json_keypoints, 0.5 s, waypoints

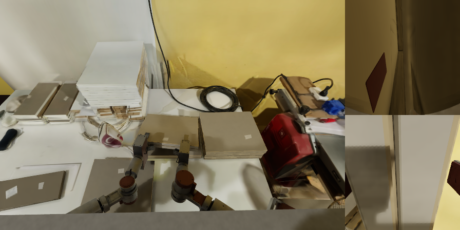R 503 -64 145, 92 -16 -35, 35 -5 94, 84. L 550 144 135, 93 -15 -34, -34 5 -94, 38. Base. Head 0 50. Camera 58 3 909, 65 0 -76, -2 -100 -1
{"right": {"points": [392.5, -45.1, 186.9, 485.1, -61.5, 96.0, 521.4, -66.7, 193.4]}, "left": {"points": [439.2, 161.9, 176.3, 540.6, 145.7, 107.8, 560.4, 143.0, 162.1]}, "base": [0.0, 0.0, 0.000], "head": [0.000, 0.872]}

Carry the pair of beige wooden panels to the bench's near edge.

{"right": {"points": [402.5, -46.4, 177.1, 496.1, -62.7, 87.2, 531.3, -67.8, 185.0]}, "left": {"points": [439.2, 161.9, 176.3, 546.9, 144.9, 125.3, 553.9, 143.9, 144.5]}, "head": [0.000, 0.870]}
